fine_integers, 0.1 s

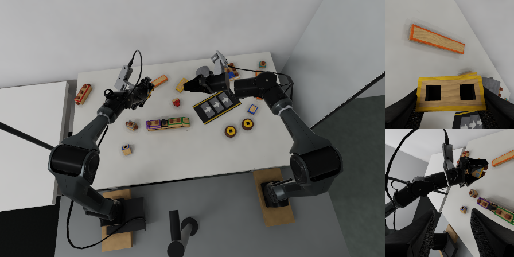R 340 -24 301, 16 91 -39, 37 -42 -83, 49. L 449 152 130, 59 -28 -76, 52 -59 62, 63. Camera -46 -5 908, 37 -2 -93, -9 -100 -2
34023,-2424,30059,-19727,-2742,-4056,4912,44896,15210,13026,23291,10052,6232,6306

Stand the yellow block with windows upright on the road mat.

34076,-1678,30395,-19070,-2556,-3630,4980,43329,13949,13312,22135,11718,4291,2172
